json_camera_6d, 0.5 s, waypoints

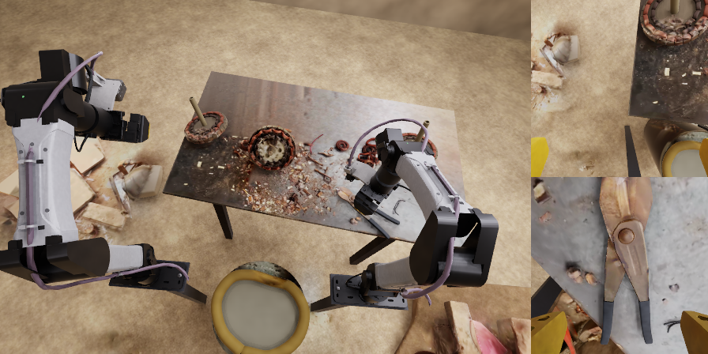R 306 61 844, -1 46 89, 66 -66 36, 74. L -342 -113 678, 2 0 100, 100 9 -2, 94. Camera 855, 2 -46 -89
{"right": {"position": [0.306, 0.061, 0.844], "rotation": [-0.752, -0.588, 0.297, 0.659, -0.661, 0.358], "gripper": 0.074}, "left": {"position": [-0.342, -0.113, 0.678], "rotation": [0.094, -0.996, -0.002, 0.995, 0.094, -0.020], "gripper": 0.094}}

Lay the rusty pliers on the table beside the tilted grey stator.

{"right": {"position": [0.302, 0.096, 0.913], "rotation": [-0.752, -0.586, 0.301, 0.659, -0.657, 0.366], "gripper": 0.067}, "left": {"position": [-0.342, -0.113, 0.678], "rotation": [0.094, -0.996, -0.003, 0.995, 0.094, -0.020], "gripper": 0.094}}
